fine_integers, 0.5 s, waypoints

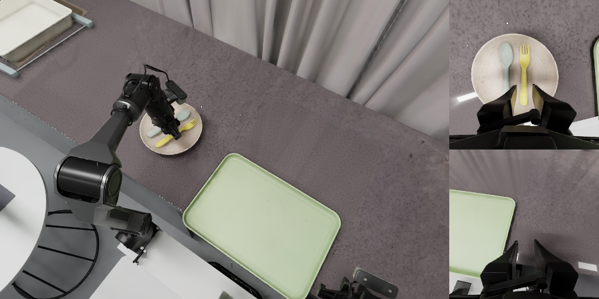R 164 -233 91, 62 10 -78, 16 -99 0, 29. L 272 379 63, 15 -2 -99, -30 -95 -3, 29. Camera -14 -10 802, 38 26 -89, 55 -83 0
16445,-23311,9126,-28984,-2398,-10315,2900,27150,37921,6337,-30875,4856,-2355,2943

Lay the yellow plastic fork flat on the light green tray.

16442,-23320,9135,-28982,-2393,-10317,3016,27954,38107,1935,-31292,4871,-1512,3044
